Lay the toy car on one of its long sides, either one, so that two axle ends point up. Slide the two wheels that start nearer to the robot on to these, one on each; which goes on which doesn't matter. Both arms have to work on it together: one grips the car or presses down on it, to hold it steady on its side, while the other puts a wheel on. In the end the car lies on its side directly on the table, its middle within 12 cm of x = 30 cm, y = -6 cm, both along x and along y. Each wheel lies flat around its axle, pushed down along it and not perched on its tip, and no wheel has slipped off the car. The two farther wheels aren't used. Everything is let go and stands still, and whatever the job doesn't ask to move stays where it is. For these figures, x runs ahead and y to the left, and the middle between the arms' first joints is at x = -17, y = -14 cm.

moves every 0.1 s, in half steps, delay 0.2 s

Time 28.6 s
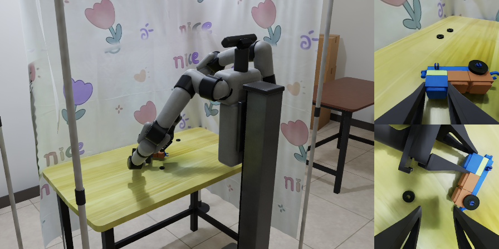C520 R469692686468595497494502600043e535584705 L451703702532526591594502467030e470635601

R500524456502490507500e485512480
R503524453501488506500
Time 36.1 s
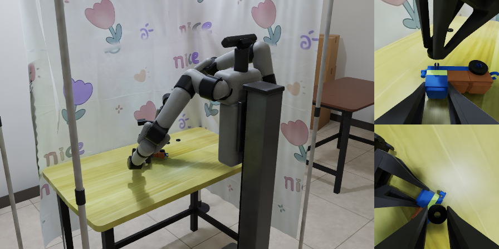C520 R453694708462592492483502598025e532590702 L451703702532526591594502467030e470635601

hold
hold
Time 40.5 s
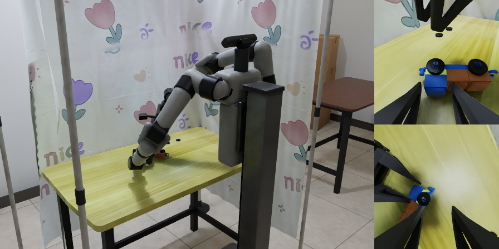C520 R454687713462592493481500598039e534585704 L452704701532526591594501467042e470635601

R499494502 L484474466
R500496497 L484468460
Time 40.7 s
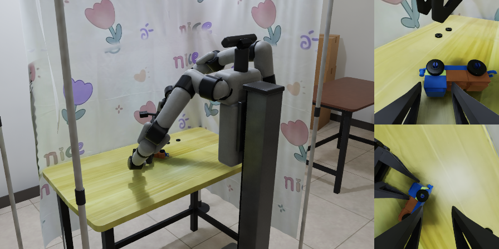C520 R455685715462592493481499598039e535583704 L451703701532526591594501466042e470634600

R500496497 L488472471
L488478477
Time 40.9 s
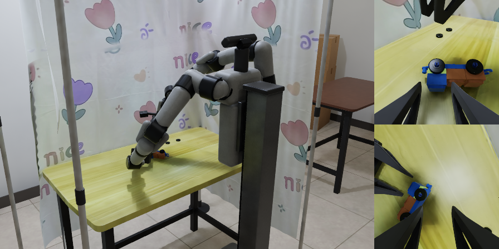C520 R455685715462592493482500598039e535583704 L450701697532526591594501466042e469632598

L494476482
L494476482
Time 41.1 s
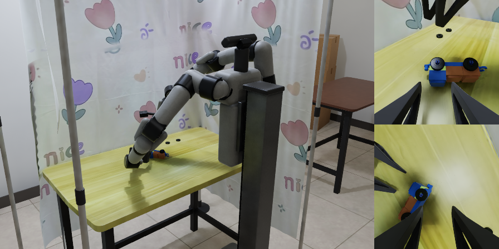C520 R455685715462592493482500598039e535583704 L448699694532527591594501466042e468629595

L493480484
L493482489
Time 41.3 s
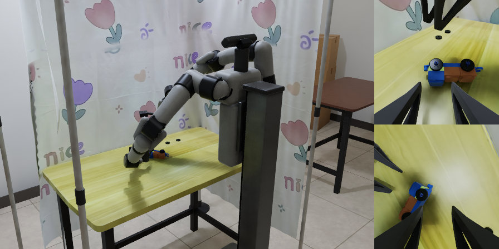C520 R455685715462592493482500598039e535582704 L448697693532527591594501466042e467627594

L495484493
L495484493
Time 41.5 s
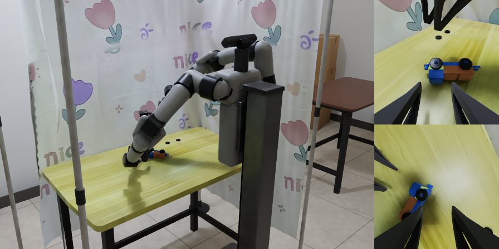C520 R455684715462592493482500598039e535582704 L448696691532527591594501466042e467625593

L497484495
L497484495
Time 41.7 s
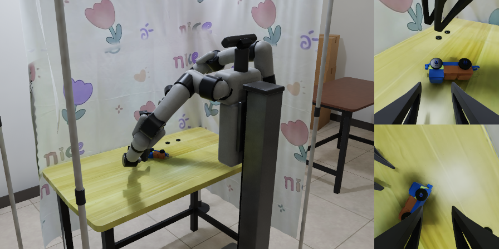C520 R455684715462592493482500598039e535582704 L447695690532527591594501466042e466624592

L497486495
L495488496
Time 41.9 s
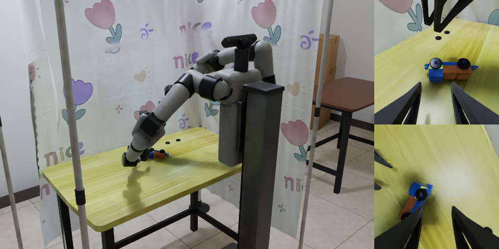C520 R455684715462592493482500598039e535582704 L447695690532527591594501466042e466623591

L498490499
L499492502
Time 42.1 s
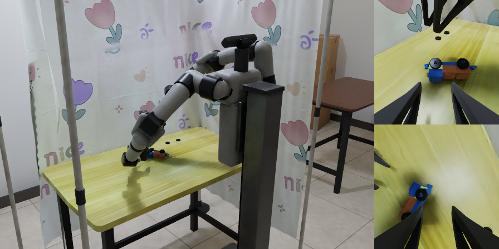C520 R455684715462592493482500598039e535582704 L447694689532527591594501466042e466623591

L500492503
L499492502
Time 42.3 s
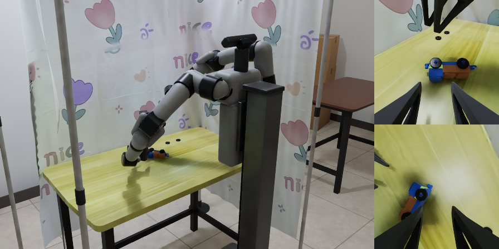C520 R455684715462592493482500598039e535582704 L447694689532527591594501466042e466622591

L497492503
L499496502
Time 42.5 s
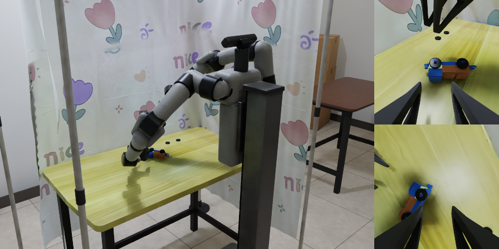C520 R455684715462592493482500598039e535582704 L447694689533527591594501466042e466622591

hold
hold
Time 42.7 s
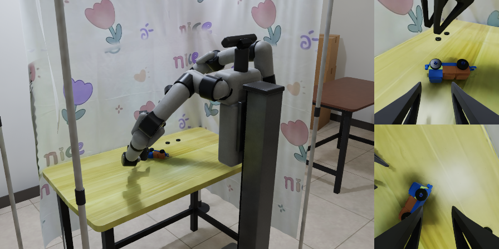C520 R455684715462592493482500598039e535582704 L447693689532526591594501466042e466622591

hold
hold
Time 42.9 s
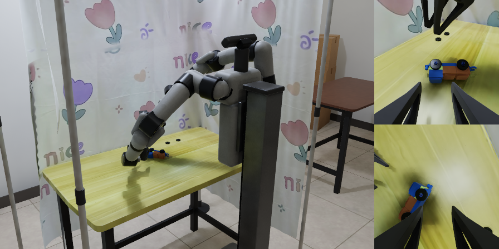C520 R455684715462592493482500598039e535582704 L447693689532526591594501466042e466622591

hold
hold
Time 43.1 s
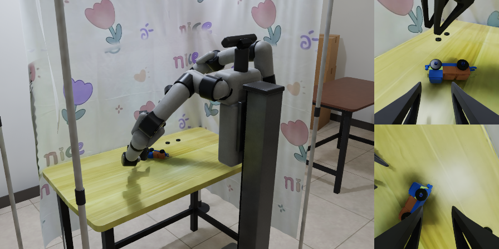C520 R455684715462592493482500598039e535582704 L447693689532526591594501466042e466622591

hold
hold
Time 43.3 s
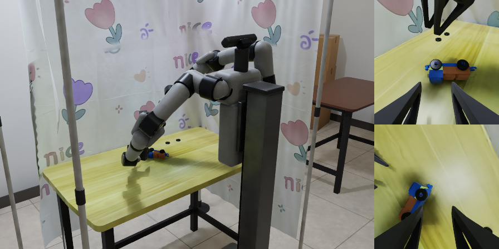C520 R455684715462592493482500598039e535582704 L447693689532526591594501466042e466622591

hold
hold
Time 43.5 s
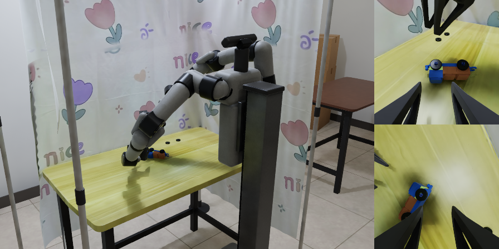C520 R455684715462592493482500598039e535582704 L447693689532526591594501466042e466622591

hold
hold
